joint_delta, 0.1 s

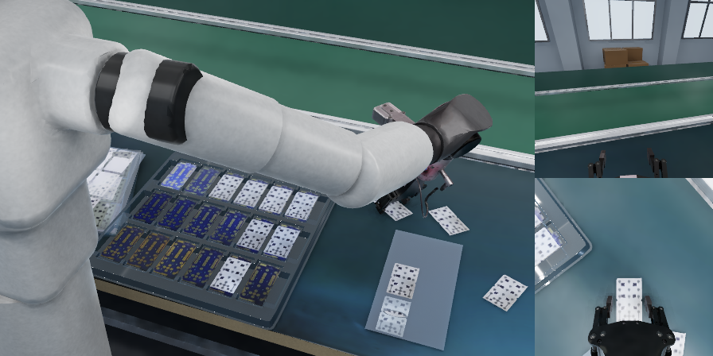R joints 45 43 -40 -33 1 9 65, 517 -432 19, 27 34 -90, 79 -62 0, 54. L joints 0 15 4 -101 -15 27 -1, 565 237 174, 95 -13 -30, -13 -99 1, 71. Camera -499 -550 830, 74 28 -60, 36 -93 0

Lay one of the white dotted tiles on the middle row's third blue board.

R505492498514498493497499
